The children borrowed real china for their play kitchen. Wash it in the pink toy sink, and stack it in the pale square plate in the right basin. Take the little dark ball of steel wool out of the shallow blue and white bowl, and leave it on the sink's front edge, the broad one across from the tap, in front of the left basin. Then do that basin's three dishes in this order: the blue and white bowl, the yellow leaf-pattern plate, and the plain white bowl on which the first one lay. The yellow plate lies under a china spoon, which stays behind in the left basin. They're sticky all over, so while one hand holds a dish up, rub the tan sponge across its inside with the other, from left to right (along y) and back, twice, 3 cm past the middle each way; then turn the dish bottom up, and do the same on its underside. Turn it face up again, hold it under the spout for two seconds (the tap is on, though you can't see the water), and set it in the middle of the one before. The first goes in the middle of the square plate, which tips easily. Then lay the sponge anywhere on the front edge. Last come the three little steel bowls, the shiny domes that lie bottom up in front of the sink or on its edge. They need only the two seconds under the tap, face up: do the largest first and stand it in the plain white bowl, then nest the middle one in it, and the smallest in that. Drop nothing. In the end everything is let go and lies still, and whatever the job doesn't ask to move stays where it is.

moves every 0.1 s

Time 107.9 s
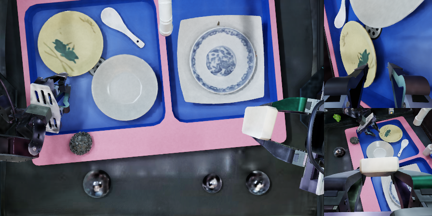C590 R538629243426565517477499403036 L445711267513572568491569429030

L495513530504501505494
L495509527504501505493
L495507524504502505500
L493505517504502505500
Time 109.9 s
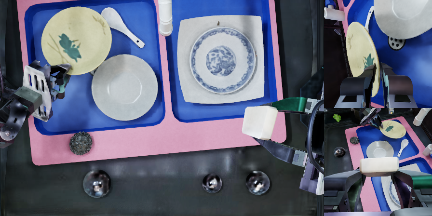C590 R538629243426565517477499403036 L451694272536569563478572435004

L514484494502522497496
L515488494501522495496
L515492495502522496496
L517493494503522496496
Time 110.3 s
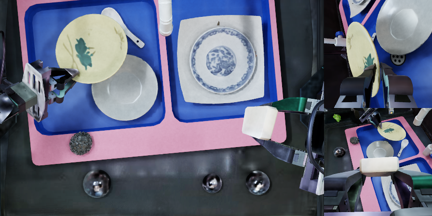C590 R538629243426565517477499403036 L458688267558565549469573439004

R497505500 L518495493504523497496
R495509500 L519495492505524498496
R488522500 L519495492506524499496
R483533500 L519495492507523500496
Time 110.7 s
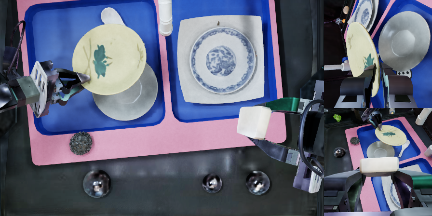C590 R535633242426565516478499403036 L465684263574560531459576450004

R487527500 L512499495506516501496
R486528501 L514497495507515501496
R484532500 L518494493507518500496
R487525500 L515496495506514500496
